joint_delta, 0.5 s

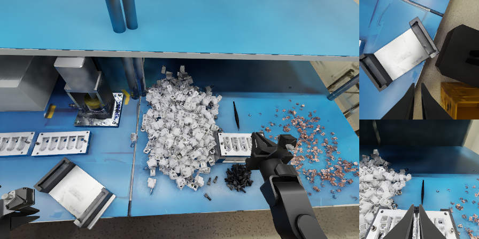R joints -28 32 27 -74 -38 -14 15, 618 -340 126, 97 -2 -26, -2 -100 1, 7. L joints 56 -47 -65 88 67 -34 -68, 452 205 133, 11 -32 -94, -94 -34 0, 9. Camera 432 -68 553, 50 -10 -86, -7 -99 8

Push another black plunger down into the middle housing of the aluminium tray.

R481477498553506506459494
